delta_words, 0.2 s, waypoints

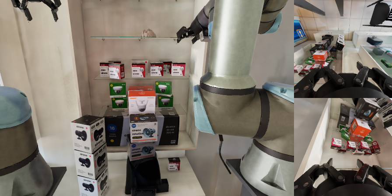R 201 -41 950, -30 49 82, -94 -1 -34, 88. L -379 -105 679, -2 88 47, -100 2 -8, 87. Camera 856, 0 27 96, 100 0 0

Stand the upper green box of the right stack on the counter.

R right 3 down 74 away 3 tipaway 3 ccw 4 tipleft 2
